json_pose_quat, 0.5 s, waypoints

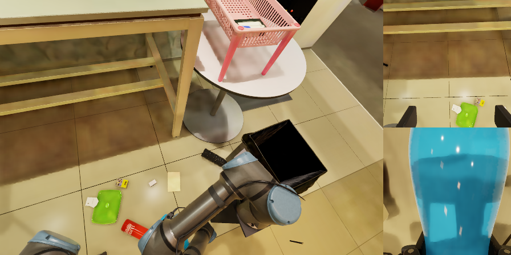R -7 -85 34, -18 6 -98, 41 -90 -13, 64. L 371 439 1053, 48 0 -88, -2 -100 -1, 88. Camera 86 -14 1394, 40 -29 -87, -34 -93 15
{"right": {"position": [-0.007, -0.085, 0.034], "rotation": [0.051, -0.971, -0.217, 0.083], "gripper": 0.064}, "left": {"position": [0.371, 0.439, 1.053], "rotation": [0.002, -0.969, 0.009, -0.248], "gripper": 0.088}}

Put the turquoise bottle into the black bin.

{"right": {"position": [-0.007, -0.085, 0.036], "rotation": [0.051, -0.972, -0.215, 0.082], "gripper": 0.034}}
